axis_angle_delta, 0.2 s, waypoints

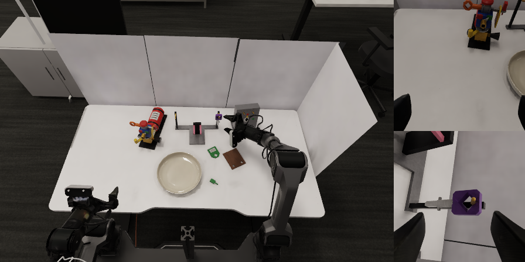R 491 -157 138, 62 68 -39, 44 12 89, 62. L 108 303 238, 82 -2 -57, 0 -100 4, 100. Camera -153 -35 1028, 55 2 -83, 5 -100 1

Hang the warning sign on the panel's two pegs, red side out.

right position: -2.7 -1.2 -2.1; rotation: 0.01 0.57 -0.82 20.0; gripper: 7.3
left position: 0.0 0.0 0.0
